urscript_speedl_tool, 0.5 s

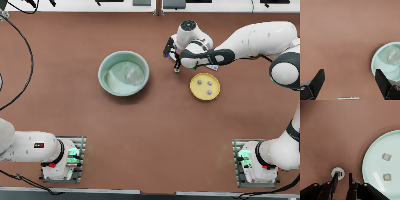R 170 995 579, 1 100 0, 38 -1 92, 28. L -480 621 671, 5 100 3, 100 -5 0, 89. Camera 1038, -1 94 33, 100 1 0

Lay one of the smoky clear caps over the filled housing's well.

speedl(in_tool([-0.023, 0.169, 0.016, 0.00, 0.00, -0.14]), a=5) # right
rq_move(160) # right
speedl(in_tool([0.000, 0.000, 0.000, 0.00, 0.00, 0.00]), a=5) # left
rq_move(0) # left
